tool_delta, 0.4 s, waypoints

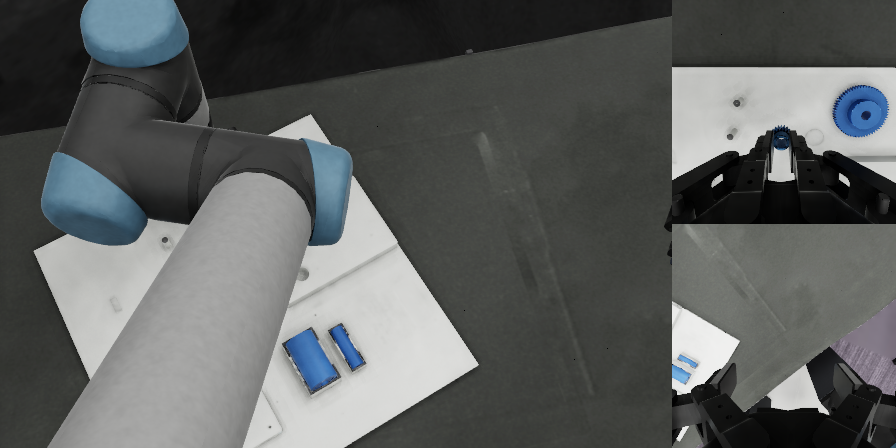R 288 458 159, 1 100 1, 88 0 -47, 85. L -157 706 350, 0 100 -1, 86 1 50, 14. Camera 777, 0 91 40, 100 0 0

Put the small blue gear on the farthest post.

R500500500 L528452505499500500486
